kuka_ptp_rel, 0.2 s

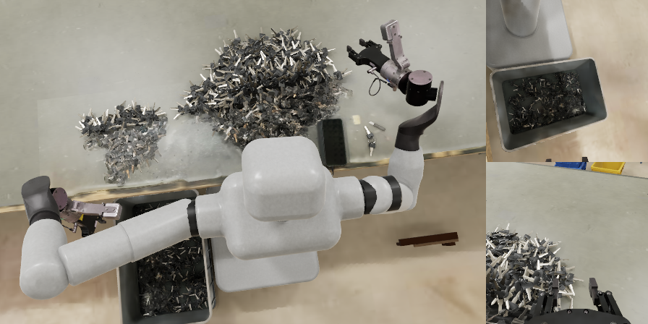R joints -1 32 26 -118 13 62 48, 466 -325 208, 78 37 -51, 39 -92 -7, 41. L joints -30 122 83 -102 -8 -35 -56, 24 540 62, -32 -21 -93, -94 17 29, 41. Camera -52 95 1350, 18 -3 -98, -12 -99 0

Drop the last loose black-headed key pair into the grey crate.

R: PTP_REL {A1 2.79, A2 6.08, A3 -4.16, A4 4.83, A5 0.88, A6 3.38, A7 3.29}
R: GRIP(41.0)
L: GRIP(41.1)
